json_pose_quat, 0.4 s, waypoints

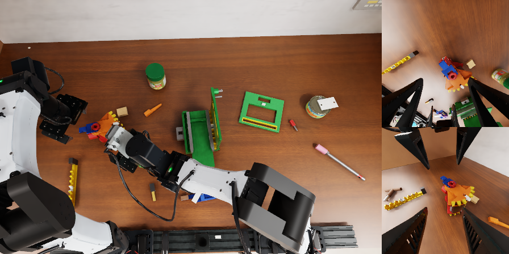R 275 251 124, 44 79 -43, 87 -49 -1, 61. L 330 363 153, 11 -1 -99, 91 -40 10, 78. Camera 67 31 785, 36 0 -93, -2 -100 -1
{"right": {"position": [0.275, 0.251, 0.124], "rotation": [0.276, -0.730, -0.425, -0.459], "gripper": 0.061}, "left": {"position": [0.330, 0.363, 0.153], "rotation": [0.034, 0.836, 0.545, 0.043], "gripper": 0.078}}

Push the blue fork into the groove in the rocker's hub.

{"right": {"rotation": [0.277, -0.729, -0.425, -0.459], "gripper": 0.062}, "left": {"position": [0.338, 0.359, 0.149], "rotation": [0.026, 0.927, 0.374, 0.027], "gripper": 0.079}}
